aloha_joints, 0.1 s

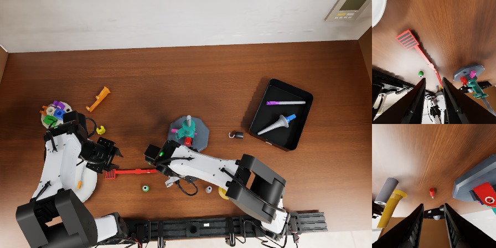R joints 60 116 79 -72 24 -48, 207 -29 64, 20 -45 -87, 93 38 2, 38. L joints 17 87 57 -68 21 -47, 223 250 102, -3 -40 -92, 90 -41 14, 32. Camera 30 31 903, 37 -2 -93, -5 -100 0
[0.297, 1.517, 0.993, -1.189, 0.370, -0.815, 0.34, 1.039, 2.019, 1.382, -1.257, 0.411, -0.841, 0.41]

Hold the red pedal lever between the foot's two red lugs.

[0.331, 1.435, 0.929, -1.154, 0.293, -1.109, 0.33, 1.029, 2.024, 1.358, -1.250, 0.417, -0.843, 0.40]
